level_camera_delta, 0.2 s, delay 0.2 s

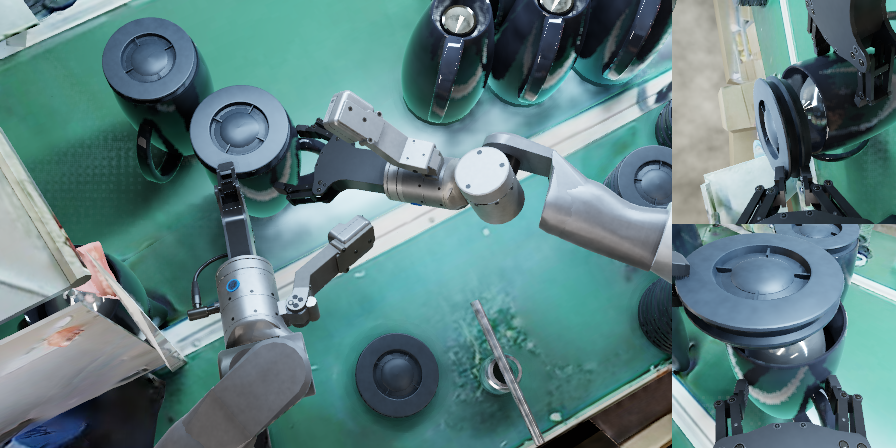R -52 891 352, -85 43 30, 33 0 94, 72. L -118 806 298, -21 42 88, 9 91 -41, 15. Camera 1087, 0 96 29, 100 0 0

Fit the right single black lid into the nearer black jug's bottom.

R500500500500500500501 L498502509500499500485
